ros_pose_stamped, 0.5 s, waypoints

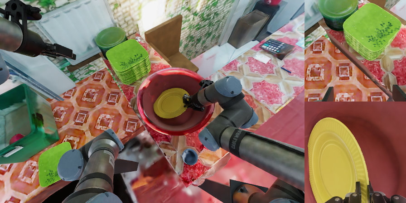R 401 -62 290, 13 36 -93, -32 -87 -38, 12. L 375 453 634, 49 1 -87, 0 -100 -1, 87. Camera 72 3 962, 43 18 -88, 20 -97 -10
right_pose: {position: {x: 0.4007, y: -0.0615, z: 0.2902}, orientation: {x: -0.966, y: 0.172, z: -0.033, w: 0.190}}
right_gripper: {position: 0.0121}
left_pose: {position: {x: 0.3750, y: 0.4529, z: 0.6345}, orientation: {x: -0.967, y: -0.001, z: -0.255, w: 0.007}}
left_gripper: {position: 0.0871}

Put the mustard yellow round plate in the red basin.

right_pose: {position: {x: 0.3976, y: -0.0680, z: 0.2656}, orientation: {x: -0.975, y: 0.174, z: -0.024, w: 0.137}}
right_gripper: {position: 0.0297}
